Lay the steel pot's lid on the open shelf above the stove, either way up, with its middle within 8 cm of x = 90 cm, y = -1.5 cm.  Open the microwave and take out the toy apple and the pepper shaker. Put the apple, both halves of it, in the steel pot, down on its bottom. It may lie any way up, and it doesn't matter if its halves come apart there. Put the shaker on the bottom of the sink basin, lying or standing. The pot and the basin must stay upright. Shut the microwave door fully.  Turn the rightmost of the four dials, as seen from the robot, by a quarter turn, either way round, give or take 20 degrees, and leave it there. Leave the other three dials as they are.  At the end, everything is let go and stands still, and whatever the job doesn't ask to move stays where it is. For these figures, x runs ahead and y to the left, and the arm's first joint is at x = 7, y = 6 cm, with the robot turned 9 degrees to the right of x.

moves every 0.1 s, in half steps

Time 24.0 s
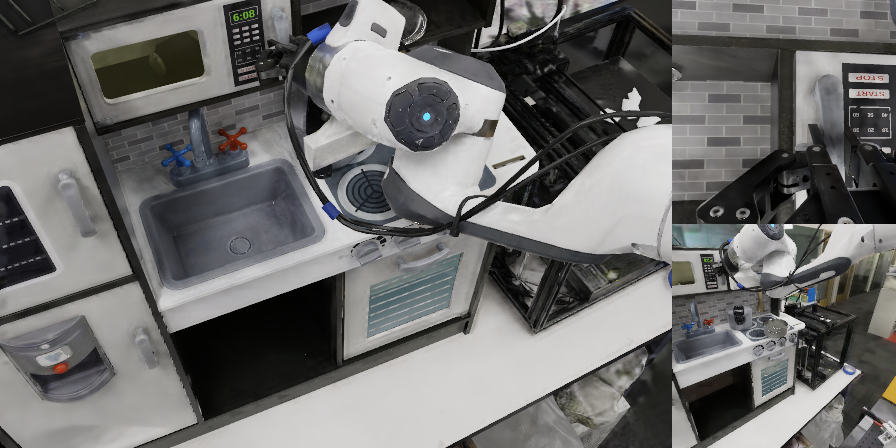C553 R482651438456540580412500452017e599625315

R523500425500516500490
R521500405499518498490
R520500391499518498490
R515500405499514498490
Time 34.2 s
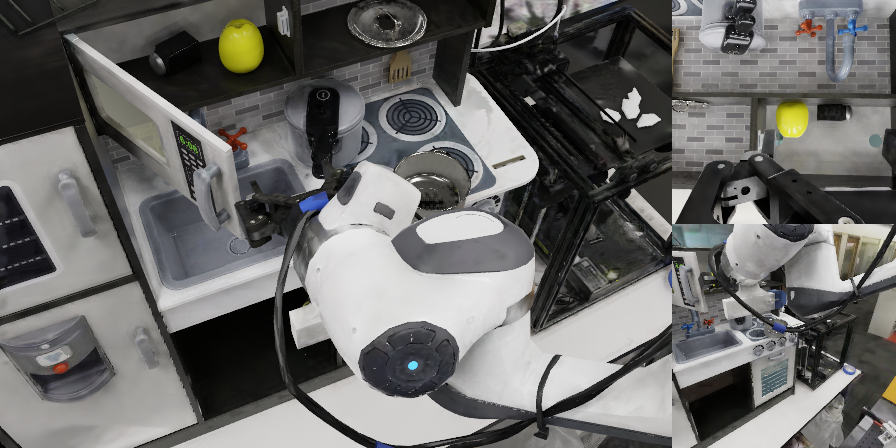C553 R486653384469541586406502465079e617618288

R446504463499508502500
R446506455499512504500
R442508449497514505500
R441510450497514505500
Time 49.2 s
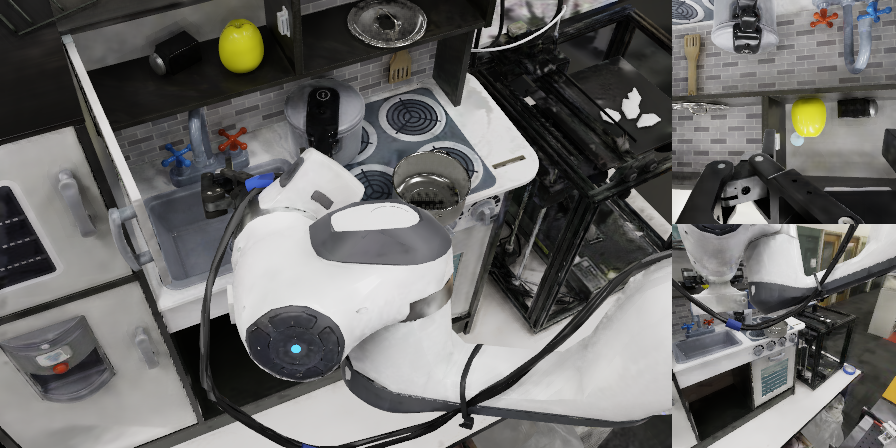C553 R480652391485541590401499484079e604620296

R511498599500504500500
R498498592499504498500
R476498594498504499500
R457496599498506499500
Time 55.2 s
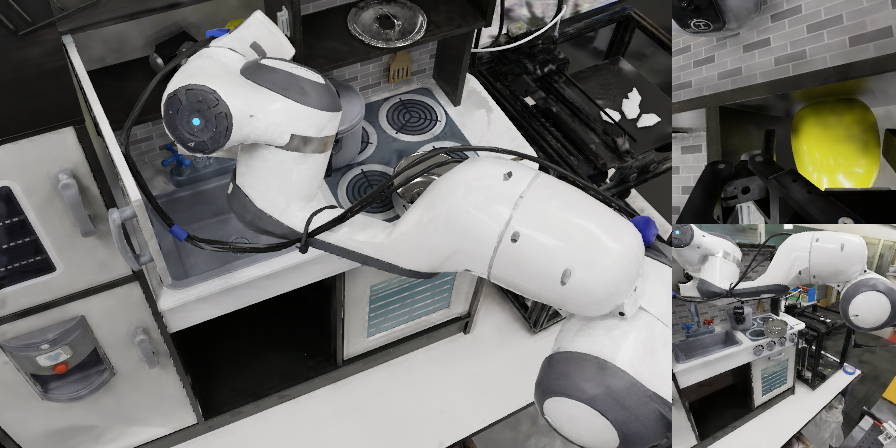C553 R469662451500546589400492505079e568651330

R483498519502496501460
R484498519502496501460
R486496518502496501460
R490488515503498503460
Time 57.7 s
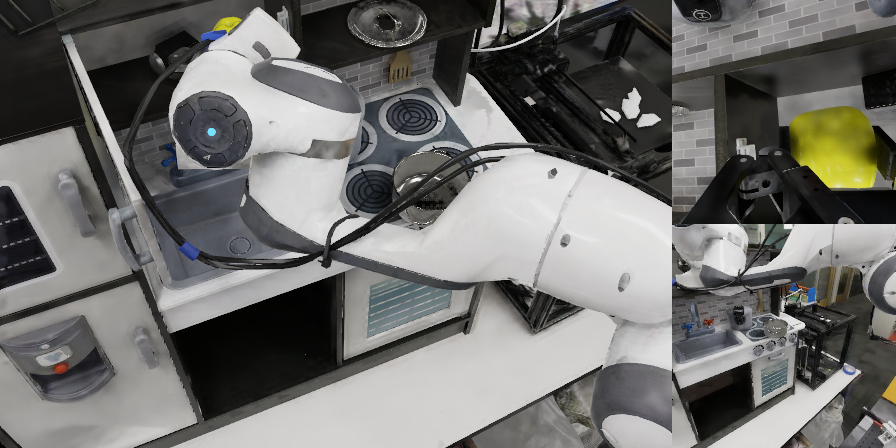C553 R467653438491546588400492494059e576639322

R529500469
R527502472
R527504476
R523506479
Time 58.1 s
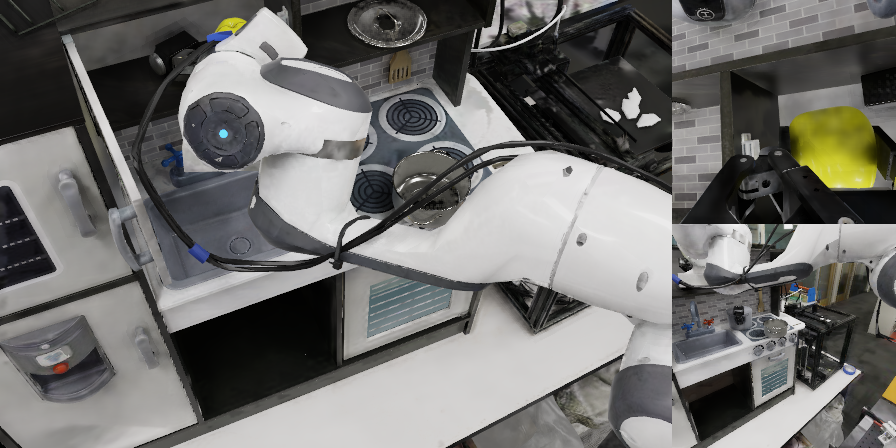C553 R468652436489547588401492492059e578637321

R520508482
R519508485
R519512486
R516518489
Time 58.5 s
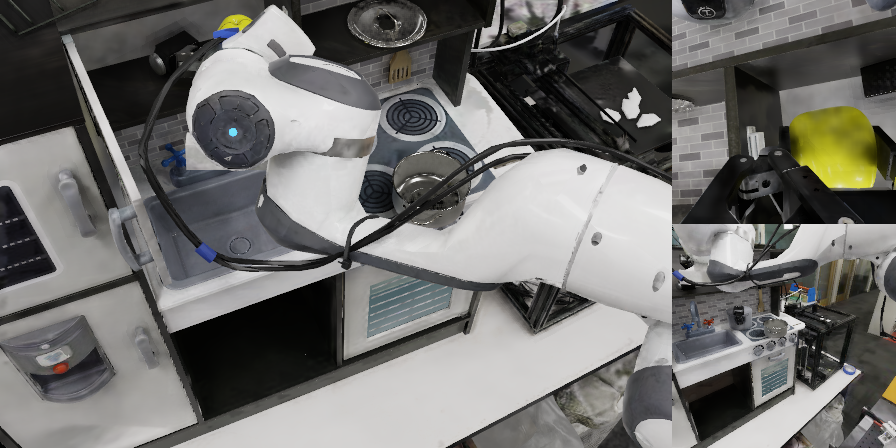C553 R469650435488546588401490492059e580635320

R511526493
R503526497
R499518502
R497506505
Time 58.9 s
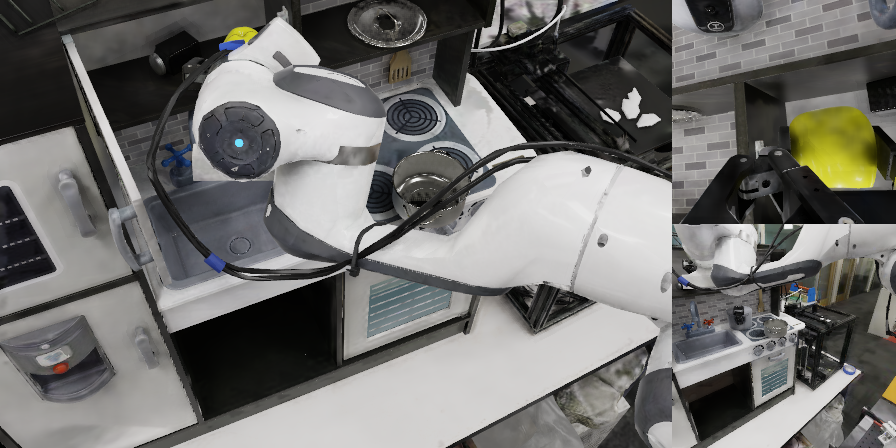C553 R471654433489548587401491492059e582633319

R497496505
R497494505
R495494505
R495496504
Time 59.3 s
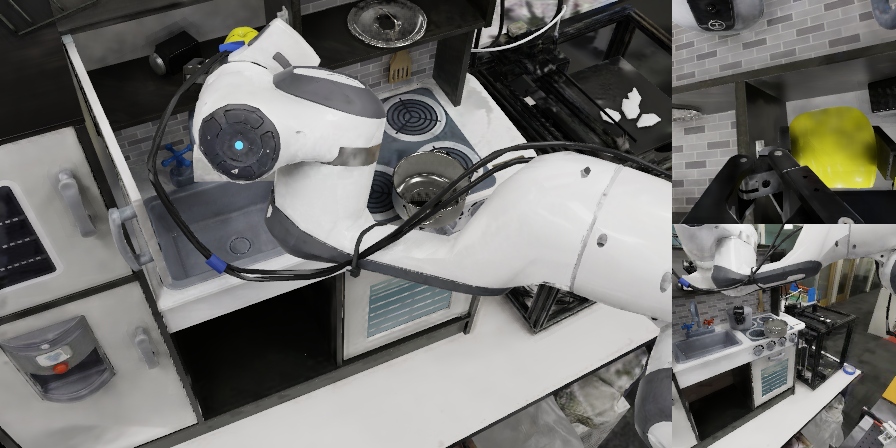C553 R471654434489547588401491492059e582633319

R495496504
R495496504
R495496504
R495496504
R497498503
R497502503
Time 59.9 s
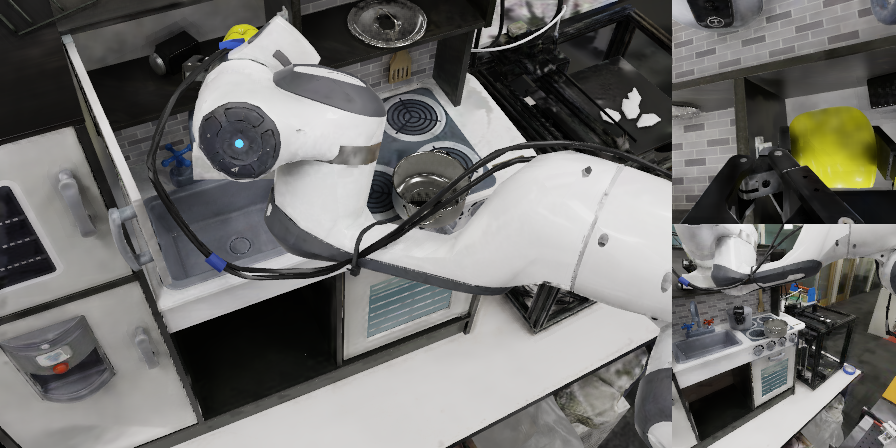C553 R471653434489547588401491492059e582633319

R497504503
R497504503
R497504503
R497502503
hold
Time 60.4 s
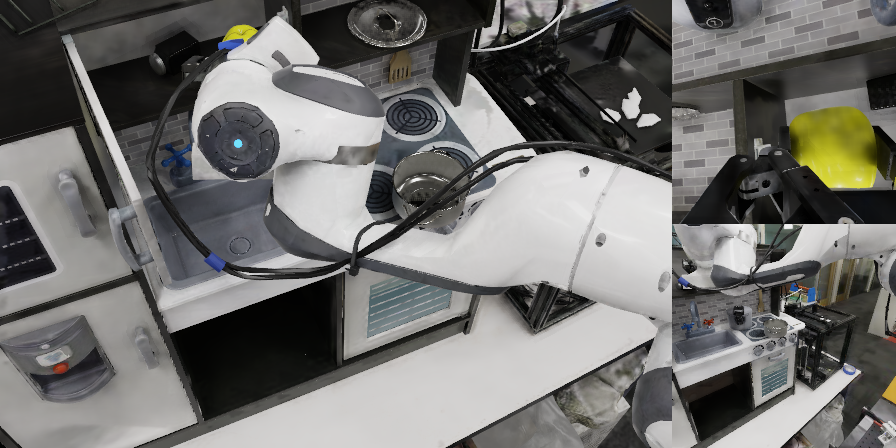C553 R471653434489547588401491492059e581634319

hold
hold
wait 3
R528500482495496497490
R554502469490496494490
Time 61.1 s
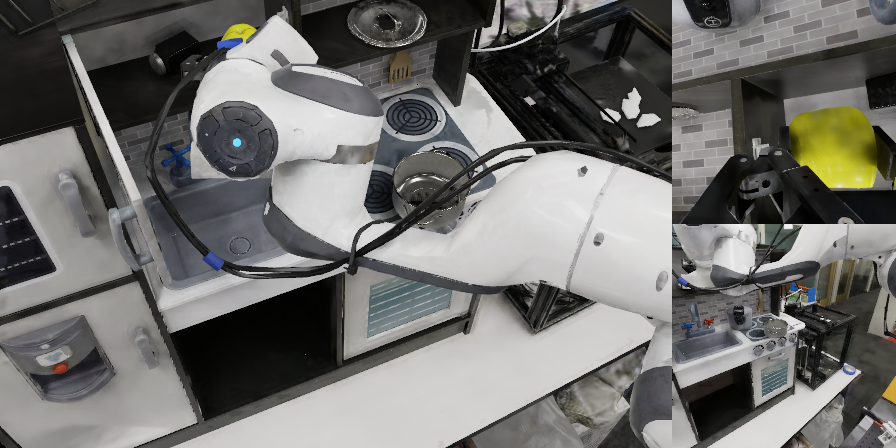C553 R471653434489547588401491492059e582633319

R568502460486494495490
R589510446479492493490
R603516436475490492490
R610522432473490493490
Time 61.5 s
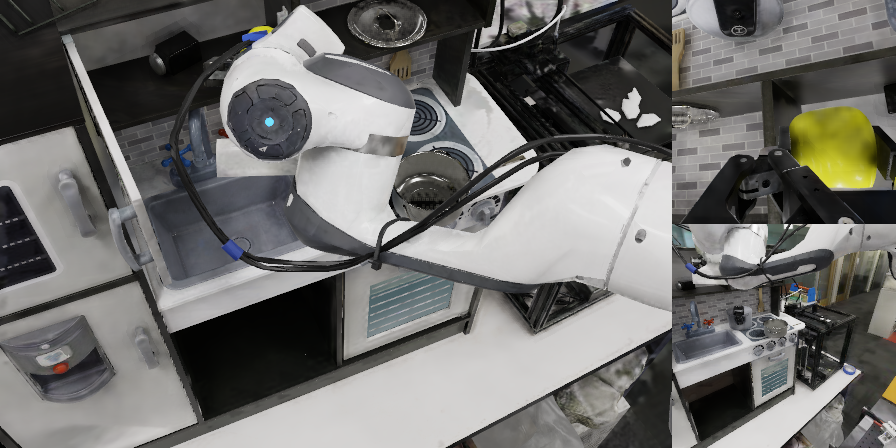C553 R479652431488554584401493491059e588629316

R615534435469488492490
R616546439467486493490
R609552445467486493490
R608556449467486493490
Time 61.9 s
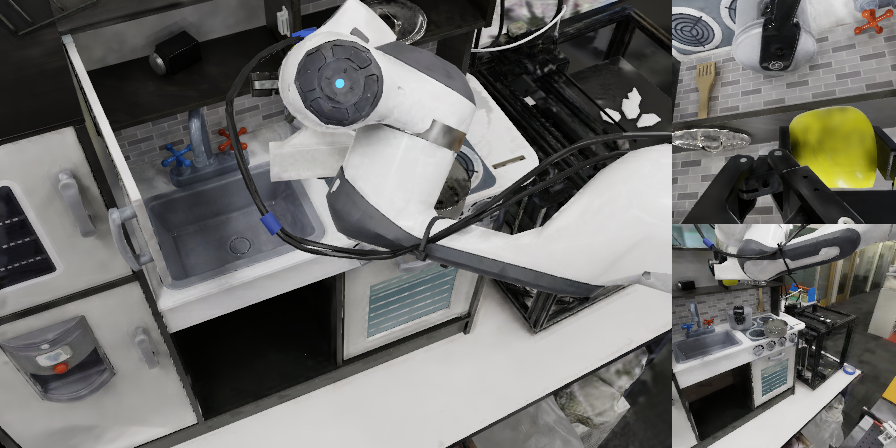C553 R492657426487566574401496486059e598624310

R607560452464488491490
R604556455465488493490
R608558462465488493490
R611560467465490493490
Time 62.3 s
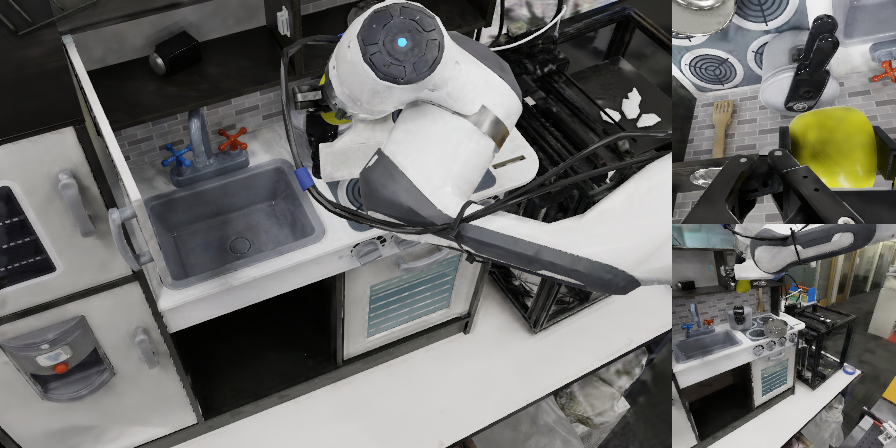C553 R502663423486577563402497481059e603621306

R612560469464490491490
R608562477467490493490
R603562484469492494490
R603564490469492494490
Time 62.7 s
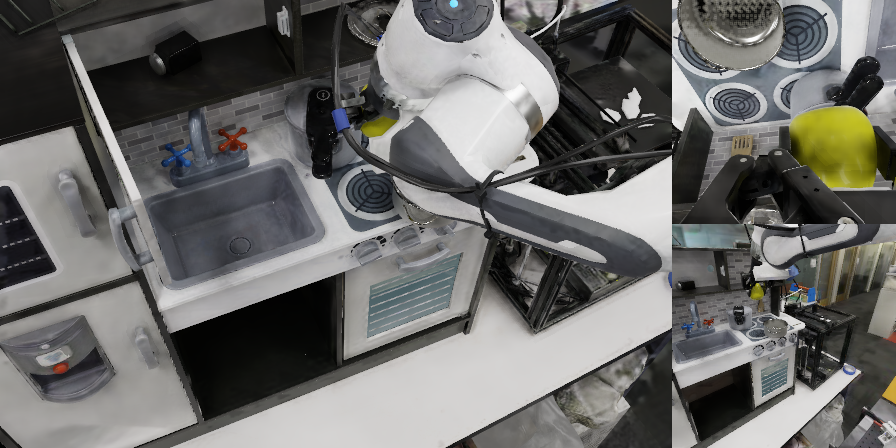C553 R517672425487587548403499476059e606621306

R579550486476494496490
R576550489477494498490
R573556494477494498490
R579564501475494499490
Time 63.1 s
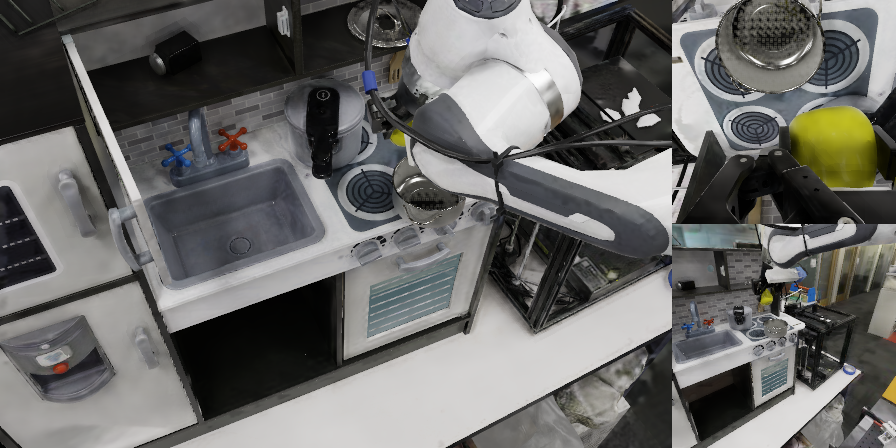C553 R525677426489591540404500474059e608621307

R572580505477494498490
R560592506479496500490
R539582500484498500490
R523588494488498503490
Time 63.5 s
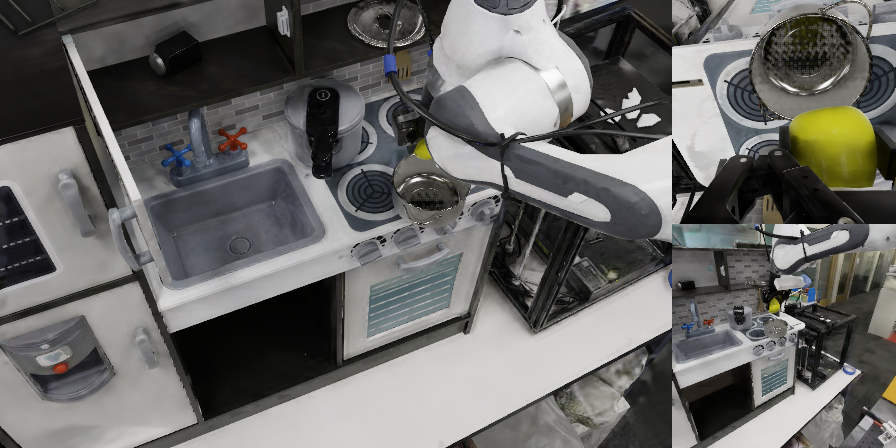C553 R534688430491594532404501472059e607621309

R512588492493498506490
R509572489496500507490
R513570488496500507490
R513562488496502507490
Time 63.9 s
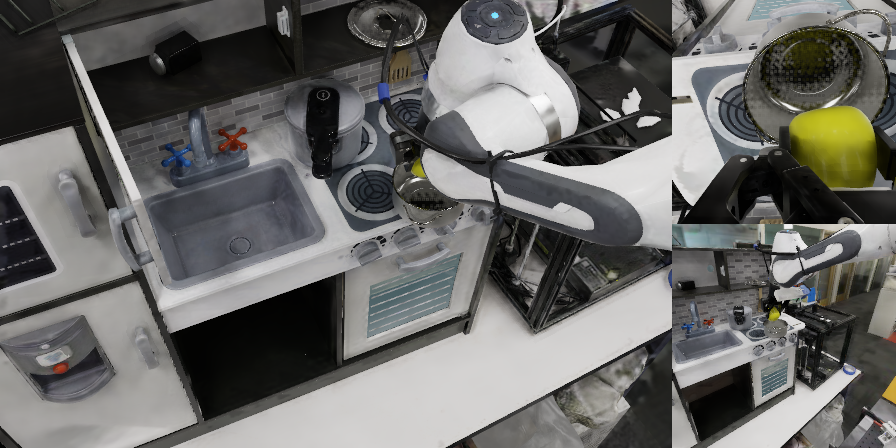C553 R534700430491595531404501470059e606622312

R515558487496502507490
R513554486496502507490
R513548486496502507490
R513540486495502505490
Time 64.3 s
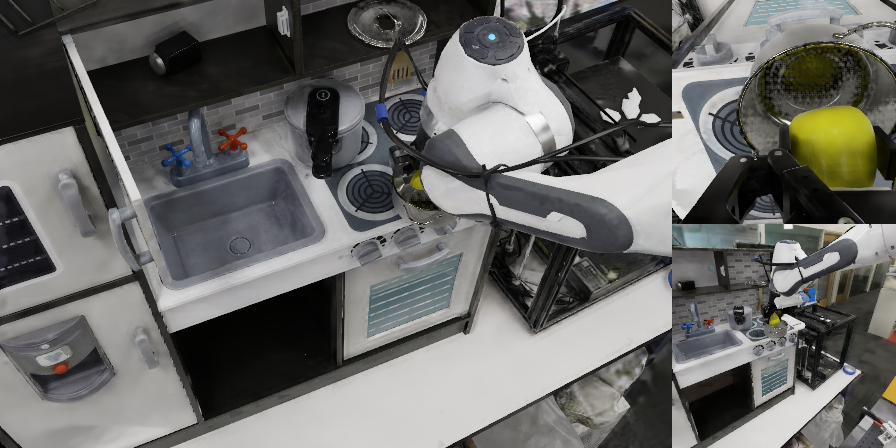C553 R534706430491595530405500470059e605622313

R513534488495502505490
R513528488498502507490
R513526488498502507490
R513528488498502507490
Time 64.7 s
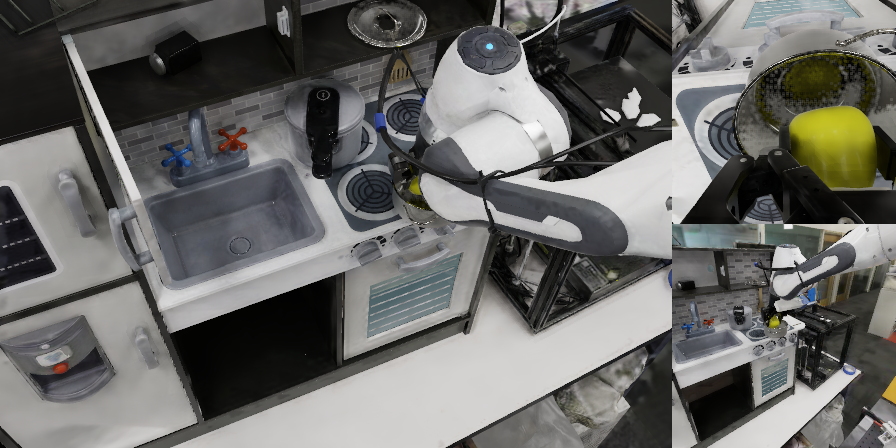C553 R534709430491595530405500470059e605623313

R515530487497502505490
R515528487495502505490
R516522489495502505490
R514516490497504505490
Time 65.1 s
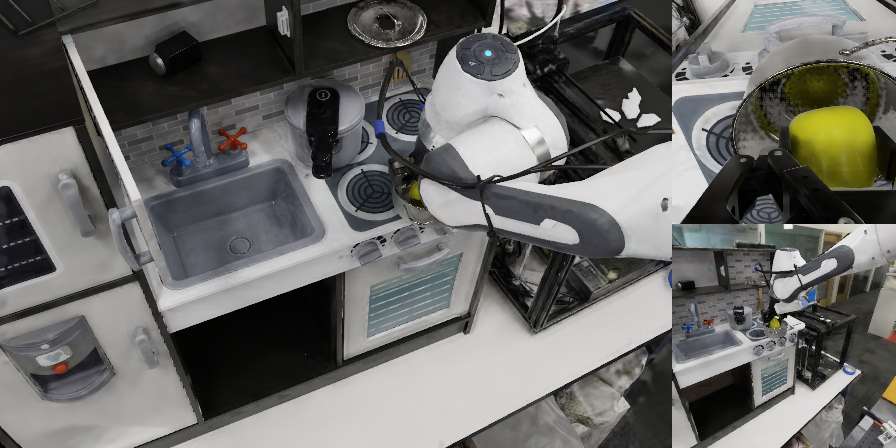C553 R534712430491595530405500470059e604623314

R514512490498502507490
R513510488498502507490
R513510488498502507490
R513508488
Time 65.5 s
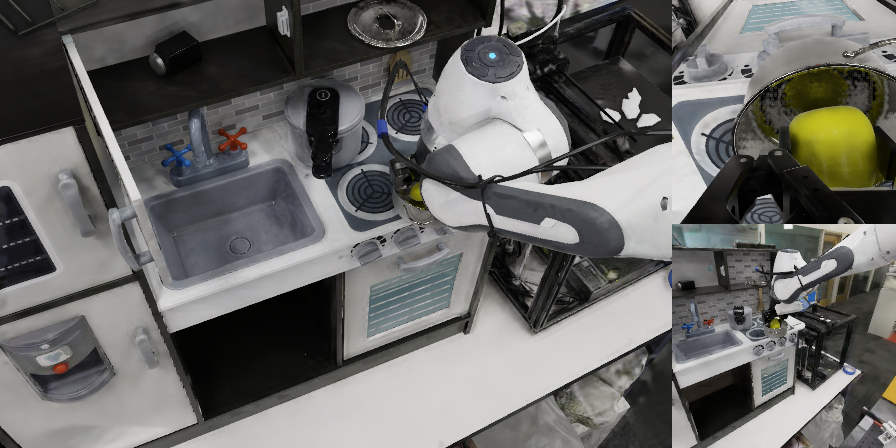C553 R535713430490595529404499471059e605623314

R511502489
R507496488
R505492488
R502490491
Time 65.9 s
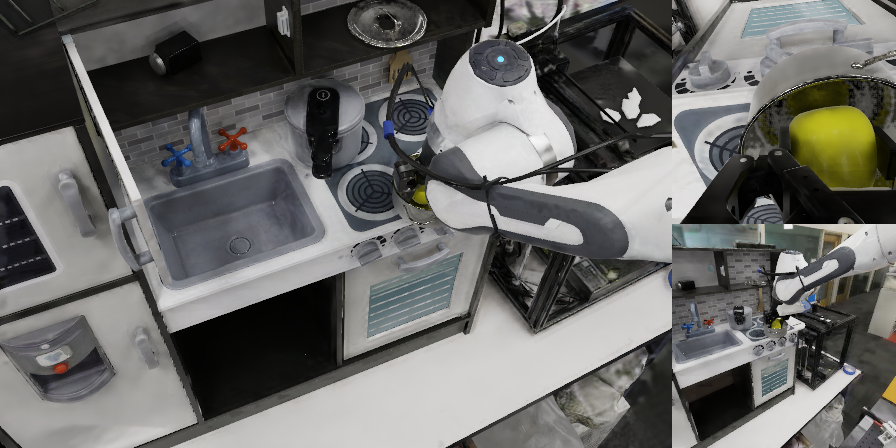C553 R536713429488595529404497471059e605623313

R500494494
R499498496
hold
R496504501
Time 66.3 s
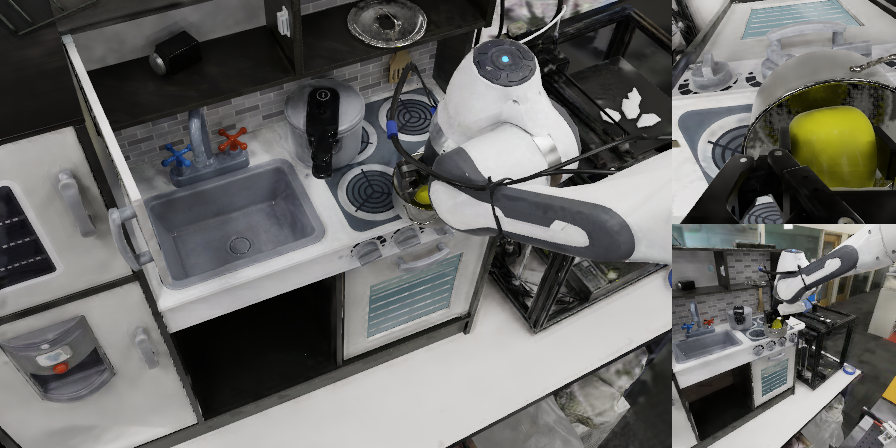C553 R537713428488595529404497471059e606622312

R496502501
R496502501
R496502501
R496502501
R497502503
hold
R499502504
R499502504
R499502504499502498514
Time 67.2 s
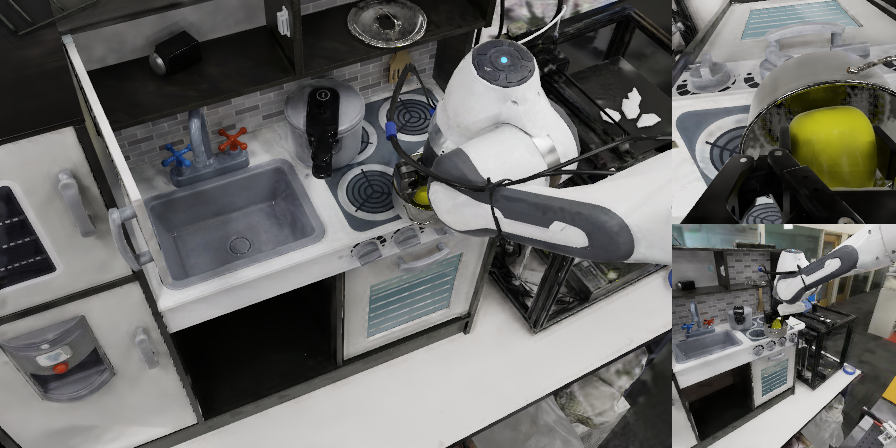C553 R536713428488595529404497471059e606622312

R499502504499502498509
R499502504499502498509
R499502504499502498506
R499502504
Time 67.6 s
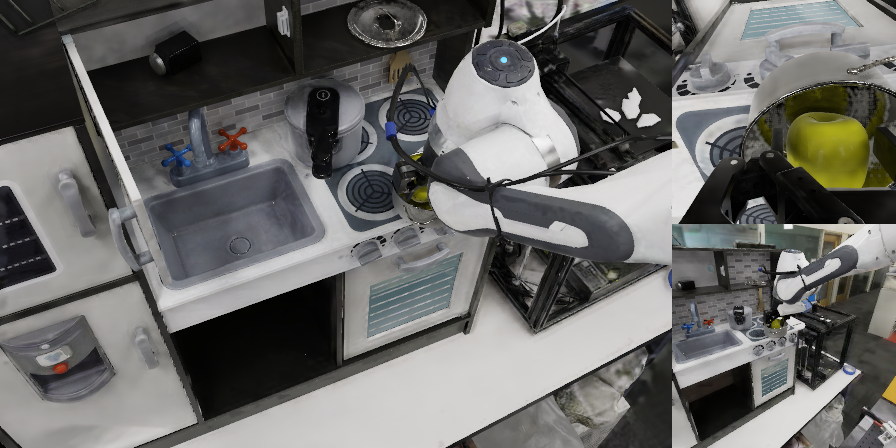C553 R536713428488595529404497471068e606622312

hold
hold
R499498504
hold
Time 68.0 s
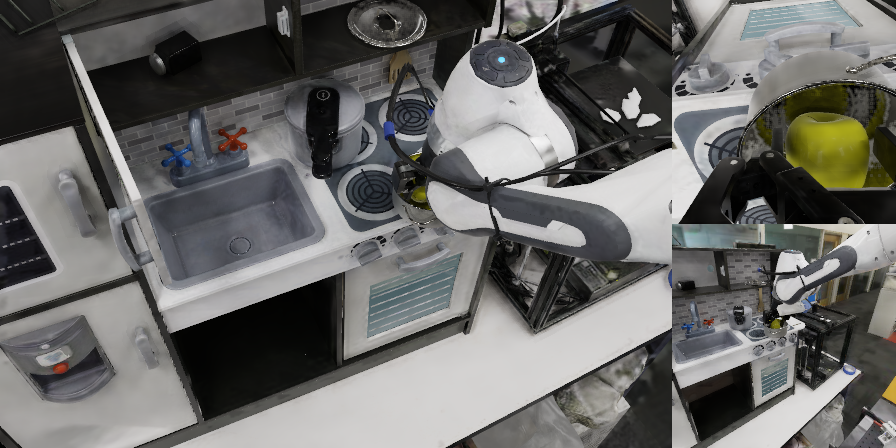C553 R536713429488595529404497471068e606622313

hold
hold
hold
R504468499
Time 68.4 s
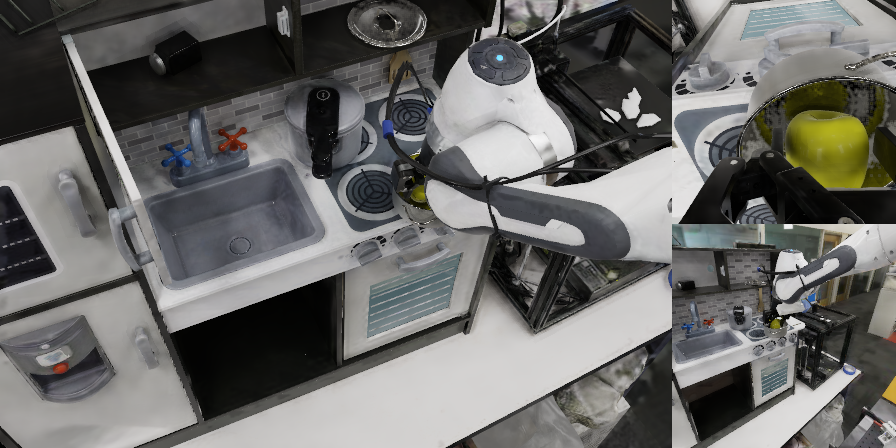C553 R536713429489595529404497471068e606622313

R503434497
R496400493502498501500
R489378484505496505500
R472366473512492507500
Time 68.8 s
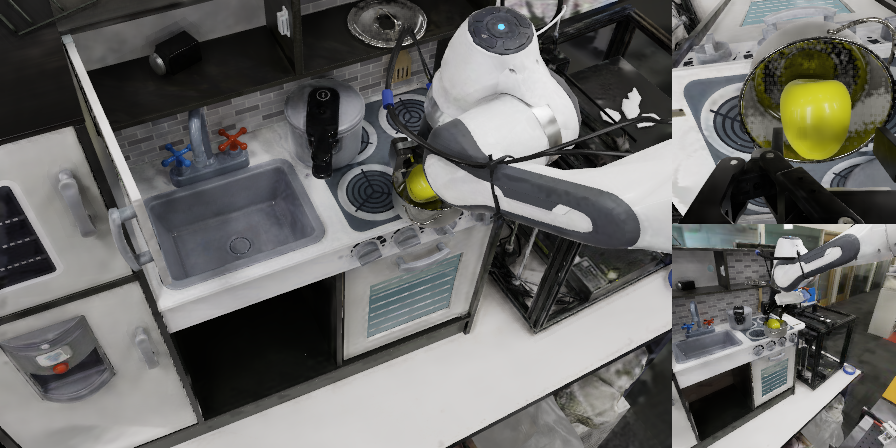C553 R534700430488595530404497471068e606622311

R459362464517490510500
R436376462524486512520
R417392463529482515520
R410416469531482516520
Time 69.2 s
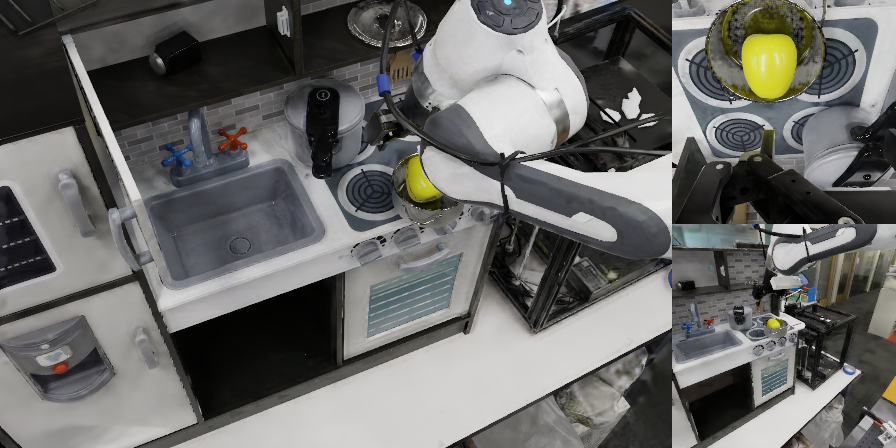C553 R523682426480590540407495464084e609620306

R413434476532482518508
R420448481532484518500
R426454481531484516500
R428456478531484516500
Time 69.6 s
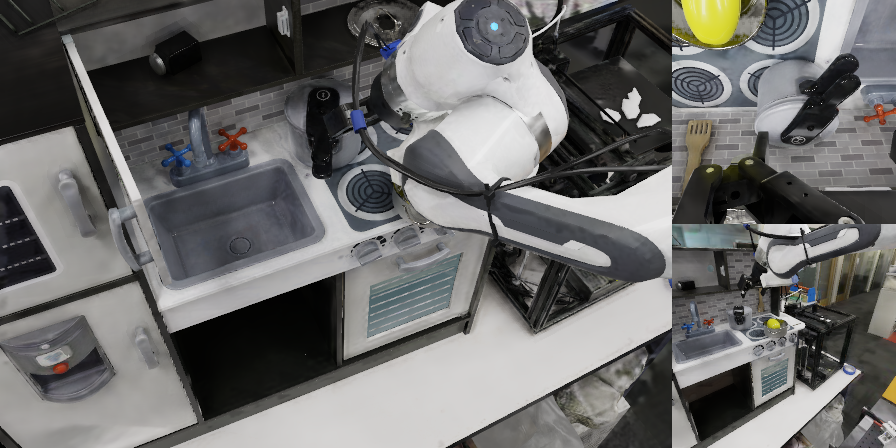C553 R509672425469580551411494456088e608620304

R427458475530484517500
R425458477530484517500
R422460480530484517500
R421462484530484517500
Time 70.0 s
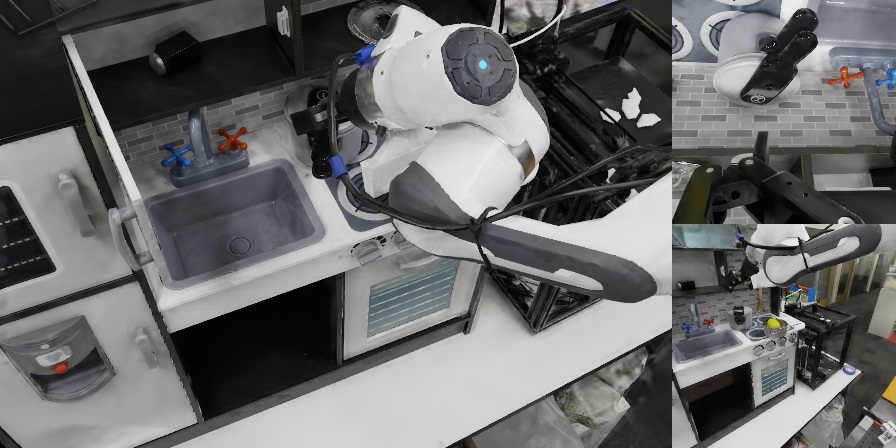C553 R498666423461571559414495449088e607620304

R415468494530484517500
R411472502528484517500
R407472509528482517500
R401472519528482517500
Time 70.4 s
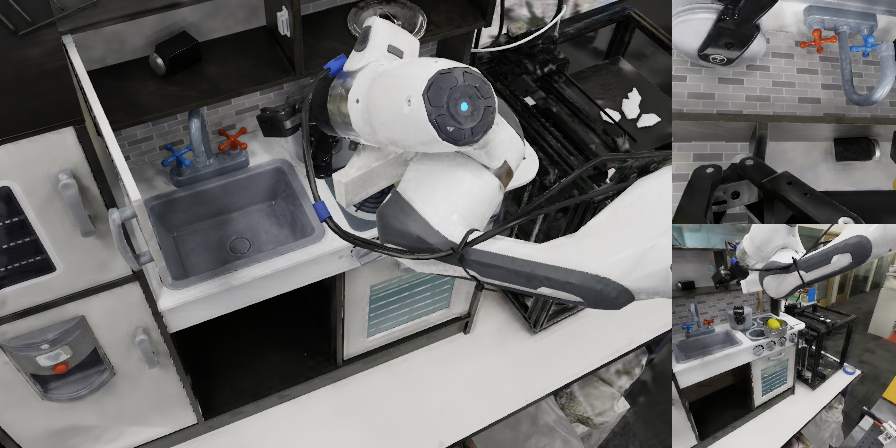C553 R485661423451557566419497442088e603622307

R399470526528484517500
R396472531528484517500
R397476539523486516500
R402480544521486515500
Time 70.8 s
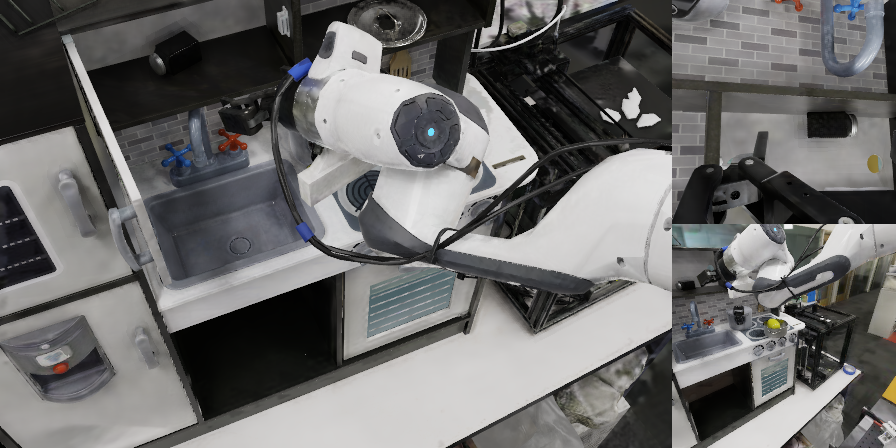C553 R471659427443545569423500436088e596625314

R410482543516488512500
R430484534513490511500
R444486530510492508500
R456486527507494509500
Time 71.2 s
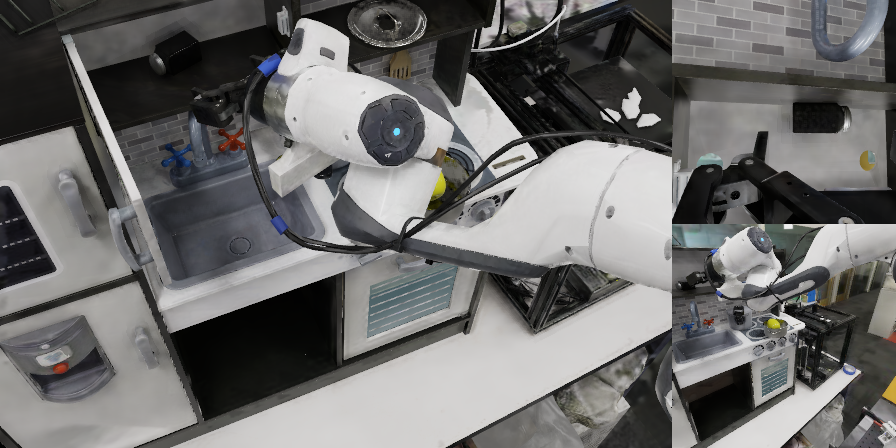C553 R462659432440541569425501434088e589631321

R463486525506496507500
R468488521504496505500
R472488518504496505500
R475490515504496505500
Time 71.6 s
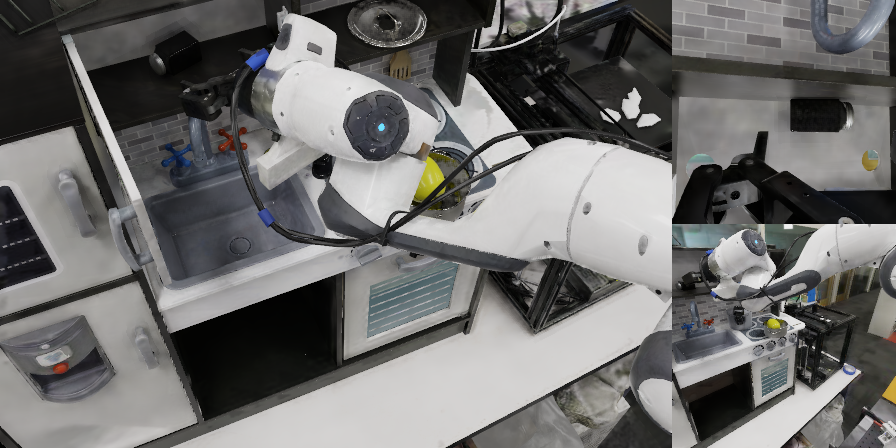C553 R458659436440539570425501434088e585634324

R477490513503496503500
R477492513
R478492512
R484492509
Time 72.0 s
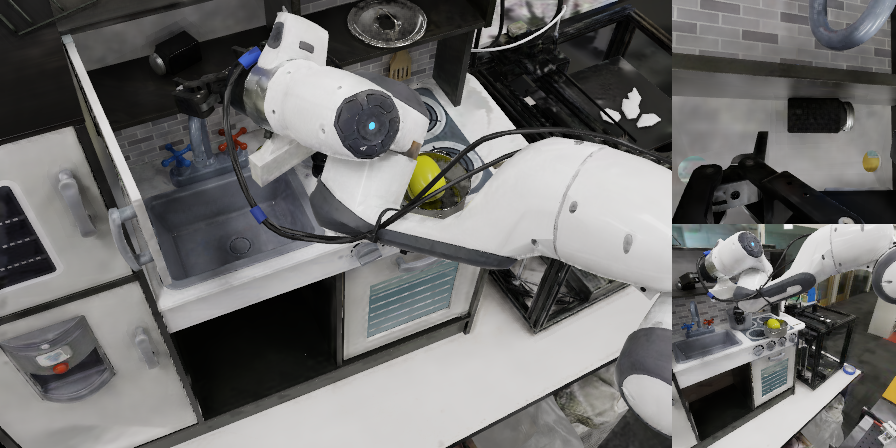C553 R456659437439538570425501434088e584636326

R489490507
R493490504
R497488503
R498490501
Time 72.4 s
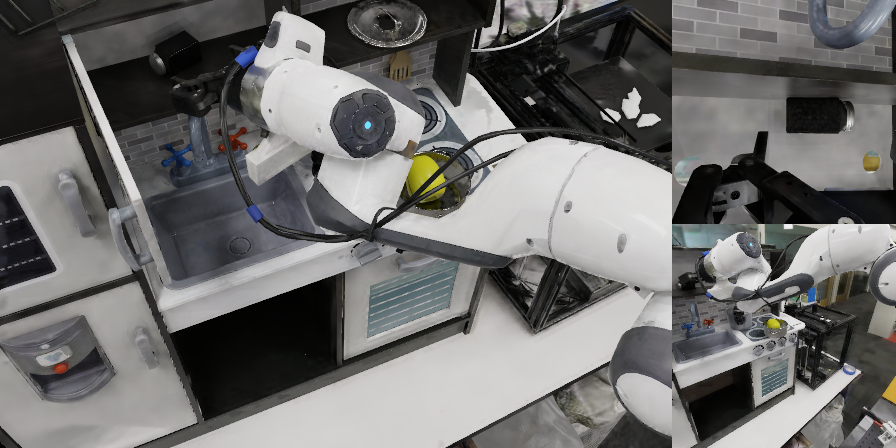C553 R455659438439538570425501434088e583637326

R498490501
R499492502
R501494502
hold
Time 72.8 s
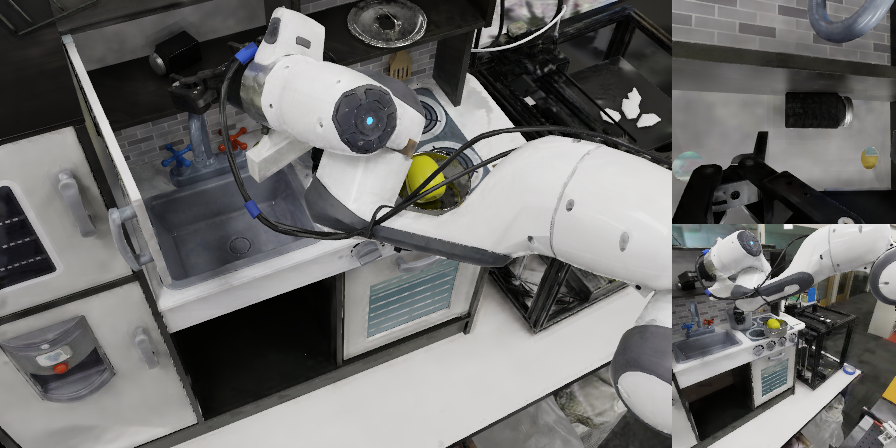C553 R455658438438538569426501433088e583637327

hold
hold
hold
hold
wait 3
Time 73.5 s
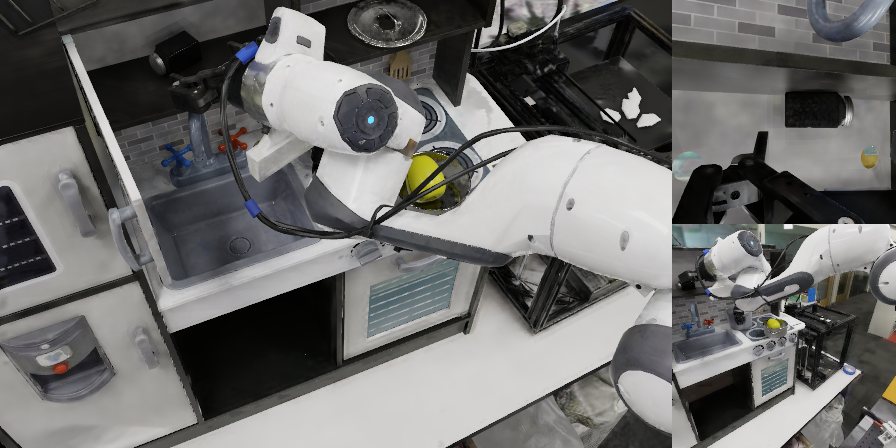C553 R455658438438537569426501433088e583637327

hold
hold
hold
R484510519
R466518536
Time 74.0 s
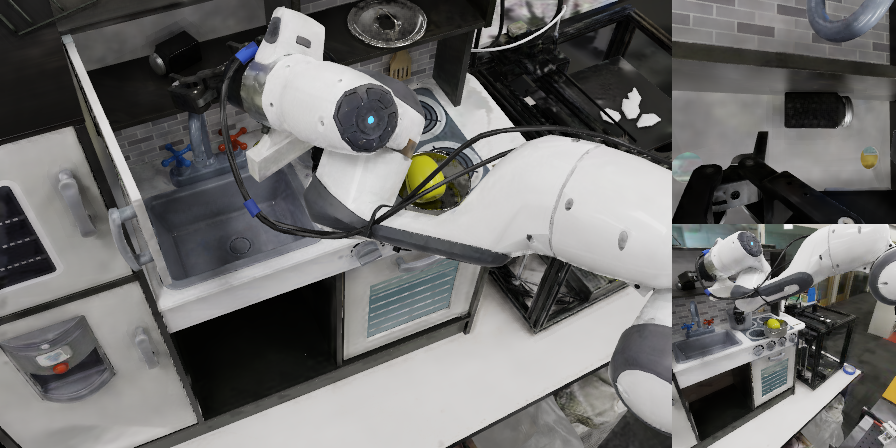C553 R454659439438537569426501433088e582638328

R452524551
R442528560
R447524556
R454516550
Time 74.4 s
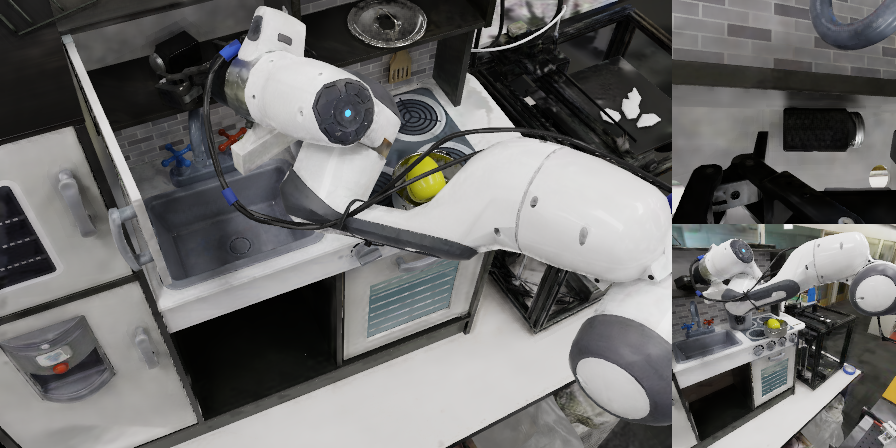C553 R448663444437537568427500432088e578645334

R463508539
R468502534
R471500529
R472500526
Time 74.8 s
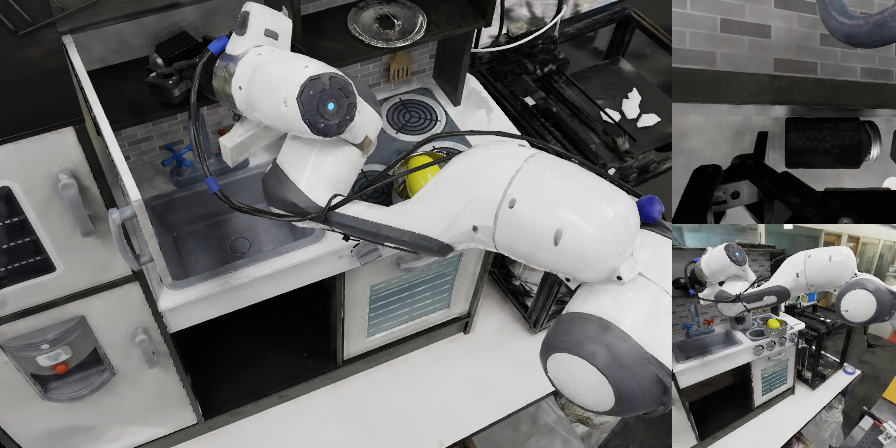C553 R443665450437537568426500432088e573653339

R478500518
R485498513
R489498507
R494496502
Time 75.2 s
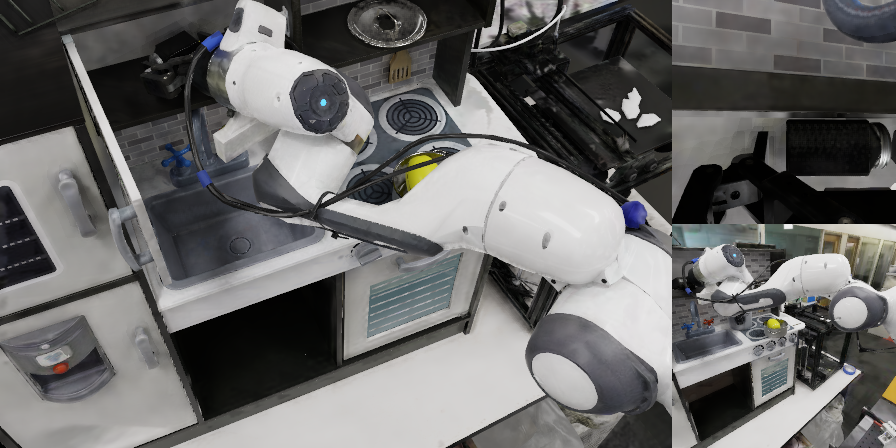C553 R442665453437536569426500432088e571658341

R496496499498502499460
R495498497498502499460
R495498497498500499460
R497500497499500498460
